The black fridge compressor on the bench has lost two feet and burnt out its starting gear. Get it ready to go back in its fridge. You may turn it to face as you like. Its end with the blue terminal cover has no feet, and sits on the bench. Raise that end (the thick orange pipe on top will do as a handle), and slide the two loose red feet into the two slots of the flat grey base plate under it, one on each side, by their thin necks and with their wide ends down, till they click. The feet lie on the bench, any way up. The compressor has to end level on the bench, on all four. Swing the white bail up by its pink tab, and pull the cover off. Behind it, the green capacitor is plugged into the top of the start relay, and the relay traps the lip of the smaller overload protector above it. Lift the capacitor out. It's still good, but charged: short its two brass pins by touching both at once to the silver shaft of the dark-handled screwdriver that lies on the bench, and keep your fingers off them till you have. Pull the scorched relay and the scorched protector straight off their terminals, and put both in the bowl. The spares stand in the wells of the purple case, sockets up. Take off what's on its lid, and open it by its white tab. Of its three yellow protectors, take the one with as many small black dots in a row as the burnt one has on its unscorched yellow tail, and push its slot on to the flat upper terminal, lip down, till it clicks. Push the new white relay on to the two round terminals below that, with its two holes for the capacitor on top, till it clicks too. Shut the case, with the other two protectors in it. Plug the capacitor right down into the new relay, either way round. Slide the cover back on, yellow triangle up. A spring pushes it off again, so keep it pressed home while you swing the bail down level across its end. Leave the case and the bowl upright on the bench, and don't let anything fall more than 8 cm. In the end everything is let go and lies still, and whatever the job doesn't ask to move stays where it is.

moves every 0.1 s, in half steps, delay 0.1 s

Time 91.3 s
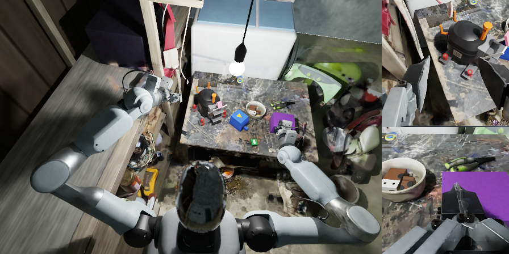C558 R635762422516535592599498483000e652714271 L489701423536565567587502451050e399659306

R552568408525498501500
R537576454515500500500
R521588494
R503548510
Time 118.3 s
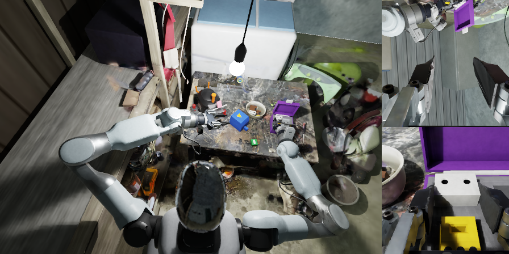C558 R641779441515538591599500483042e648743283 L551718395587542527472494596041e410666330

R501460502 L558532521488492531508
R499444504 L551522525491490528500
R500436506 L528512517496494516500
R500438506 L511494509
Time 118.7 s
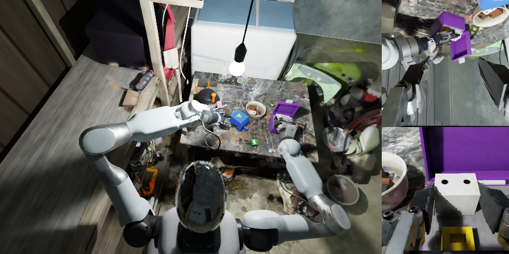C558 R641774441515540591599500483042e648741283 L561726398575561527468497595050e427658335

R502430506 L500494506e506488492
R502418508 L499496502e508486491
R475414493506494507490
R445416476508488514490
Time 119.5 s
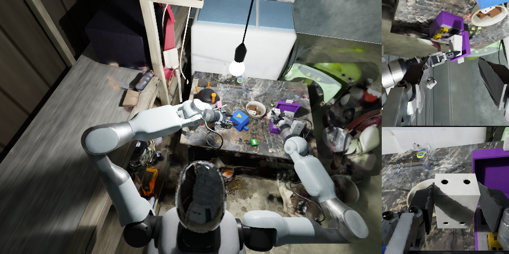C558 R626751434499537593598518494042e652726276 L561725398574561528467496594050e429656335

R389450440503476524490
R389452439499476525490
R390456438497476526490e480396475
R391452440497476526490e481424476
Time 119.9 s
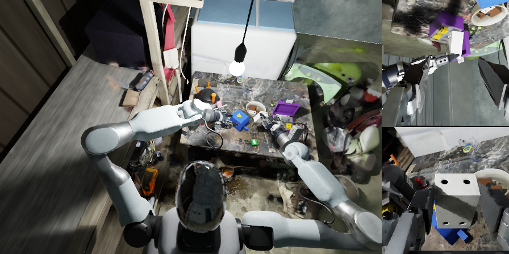C558 R601740420473532591590541513042e652699268 L561725398574561528467496594050e429656334

R391454440495474524490
R389452439495474524490
R408456449495480520490 Le507492494
R426466459497482518490 Le507492494
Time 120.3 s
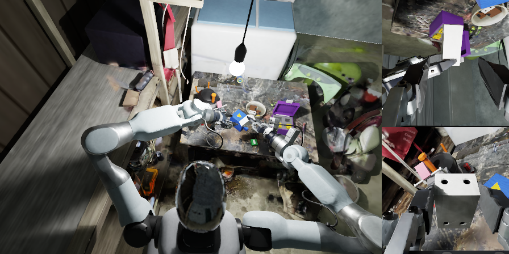C558 R580731409453528583578557525042e649689264 L561725398574561528467496594050e429656334

R460480478498490509490
R485492492
R496494499
R496492499
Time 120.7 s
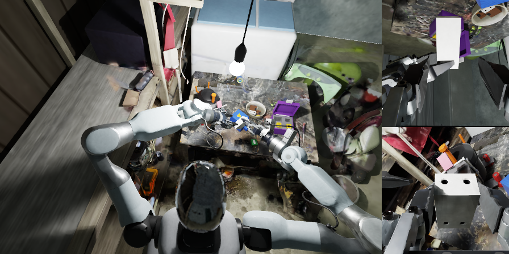C558 R573729405446527580573562528042e649688263 L561725398574561528467496594050e430655334

R496492499
R496494499
R498496499
hold
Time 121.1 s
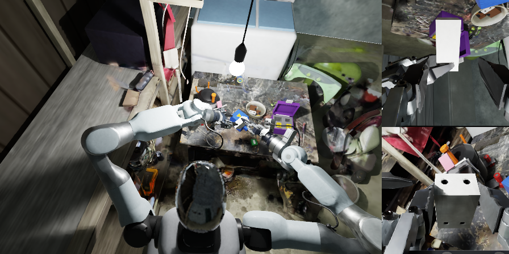C558 R573728405446527580573562528042e649688263 L561725399574561528467496594050e430655334

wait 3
L522522504
L544544508
L548552509
L542540515
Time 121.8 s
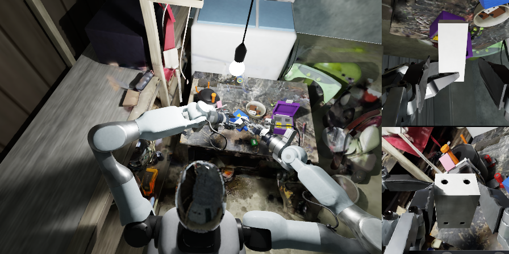C558 R573728405446527580573562529042e648688262 L567730399574561528468496595050e435656337

L522520512499498498467
L506506505500498500467
L501500502500498500476
L500500500500500500488
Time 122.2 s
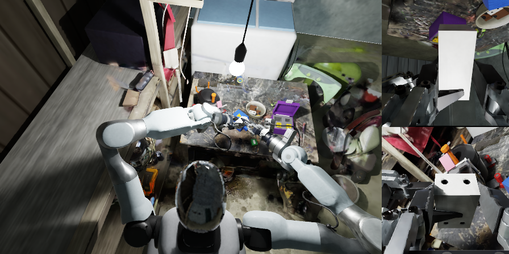C558 R573728404446527580573562529042e648688262 L571734401574561528467497594030e439658341

L500500500500500500488
L501500502500500500488
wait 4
R500500500500500500517
R500500500500500500517
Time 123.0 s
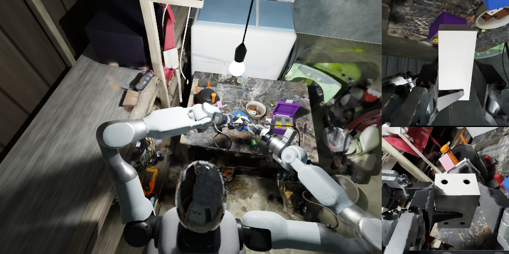C558 R573728405446527580573562529043e648688262 L571734401574561528467497594030e439658341

R500500500500500500514
R500500500500500500505
hold
hold
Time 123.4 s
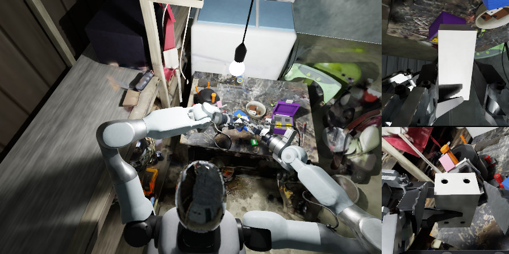C558 R573728405446527580573562529057e648687261 L571734401574561528467497594030e439658341

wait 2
R513492480
R526486459
R532494445
R525506436
R506522442500500500500 L499500498479482492490e487520512
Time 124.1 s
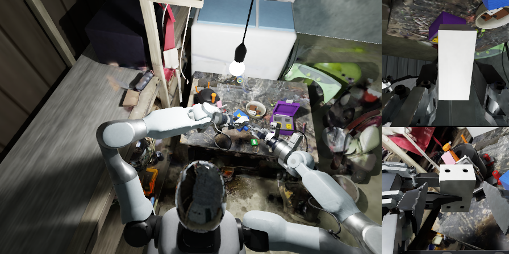C558 R577726398446526580573562529057e643678254 L571734401574561528467497594030e439658341

R491532455 L499500498458462483490e482528518
R488526474 L501498498438448474490
R495510491 L503498497427440469490
L501498502424436468490
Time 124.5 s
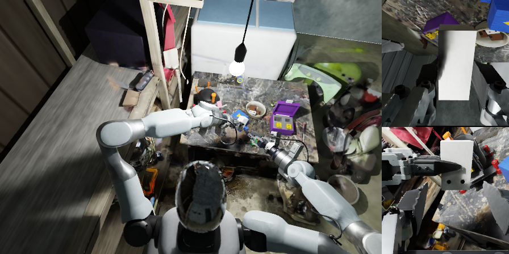C558 R576730389446526580573562529057e638673248 L571735401574561529442534574030e437663344

L499496504424434468490
L501496502425436470490
L500496500427436469490e490518509
L501496502441448475490e491514505
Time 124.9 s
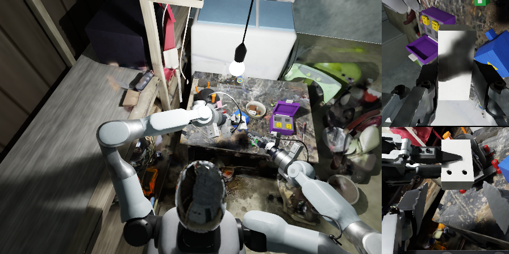C558 R576730388446526580573562529057e638673248 L571735401573561530433572518030e434668346

L498500499455464482490
L500498500478482490490
L499498502495494497490
hold
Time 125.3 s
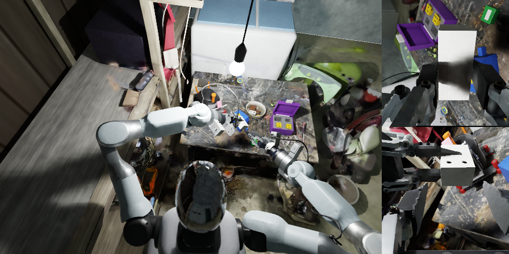C558 R576730388446526580573562529057e639673248 L571735401573561531444579474030e433671348

hold
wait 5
R490506524501498502500
R478514548502496501500
R471516552
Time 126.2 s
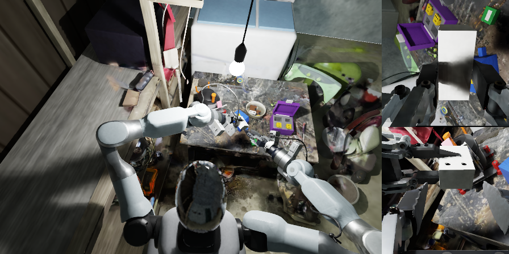C558 R576731390445526580573562530057e640674250 L571734401573561531445579474030e433671348

R472512548
R481504526501500502472
R492500507501500502472
R498500501500500500479
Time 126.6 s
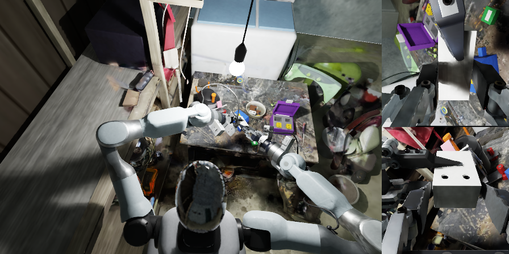C558 R571733399444524580572562531047e647686260 L571734401573561531445579474030e433671348

R498502501500500500488
R498502501500500500488
R498502501500500500488
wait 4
L500498500500502500521
L500498500500502500521
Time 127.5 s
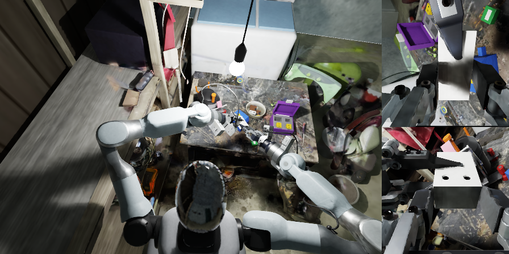C558 R571733399445524580572562531042e647686260 L571735401573561531445579474031e433671348

L499500502500500500517
L497502503500498500507
L497502503
hold
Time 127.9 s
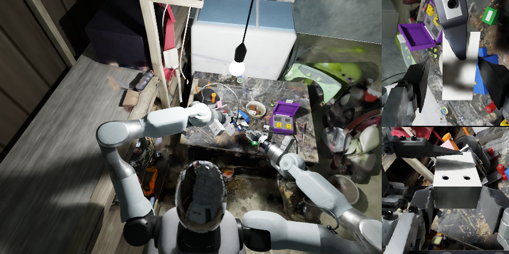C558 R571734399445524580572562531042e647686260 L571734401573561531445579474049e432671347

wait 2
L474480489
L448456480
L424450503487482489500
L412460526472464477500
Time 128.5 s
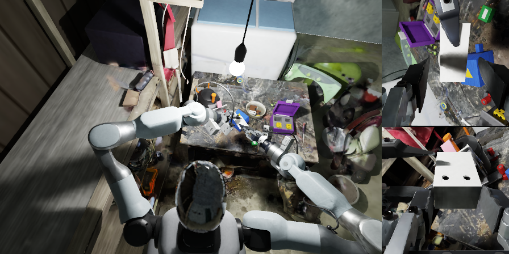C558 R571733399445524580572562531042e648687260 L563729400573560531447580471050e425670344

R487532514506500486490 L407484560459448466500
R475566528514500469490 L418500578453440459500e437546483
R458594535518498461490 L417510587450440456500e444552487
R452604541523498456490 L417508587449440452500
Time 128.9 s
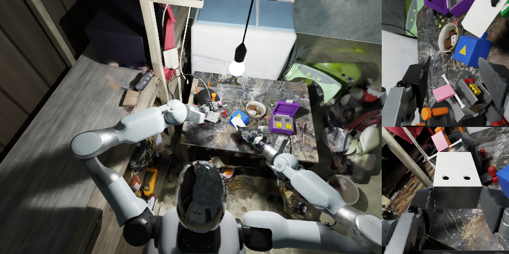C558 R568743403449527582581546535042e650698266 L545725413574552543487574434050e410678338

R450610544523498456490 L415508589450442450500
R453606545521500458490 L419506586452448449500
R458590548516500468490 L435506571463460459500
R458576550512500476490 L451504554473470470500
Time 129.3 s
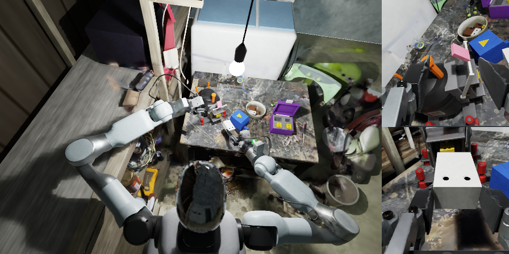C558 R559764412458529586590510542042e649738278 L529726430572543555538541417050e401690336

R471548556506502486490e453596547 L478500525485484485500e495504497
R472532556e456576544 L493498510497494497500e501490498
R488508537
R499502513
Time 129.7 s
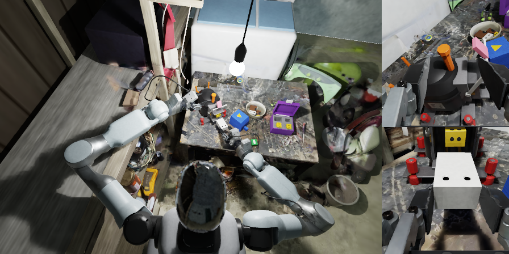C558 R553773421460530587591500542042e641756287 L524726435570541559551529419050e399693335

hold
hold
hold
hold
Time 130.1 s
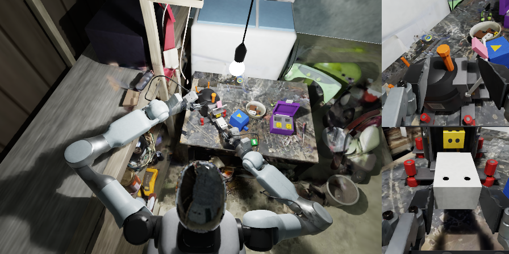C558 R552773423460530587591500541042e640757288 L525726435570542558551529419050e399692336

hold
R494500514502500499490
R485500527
R482498532
R485498534
R488500531
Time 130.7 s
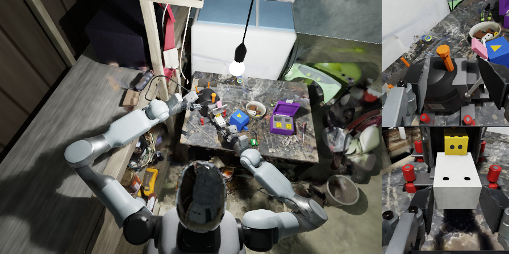C558 R550773427460529587591499541042e638760291 L525726435570542558551529419050e399692336

R489500526
R488500524
R488500524
R492500517
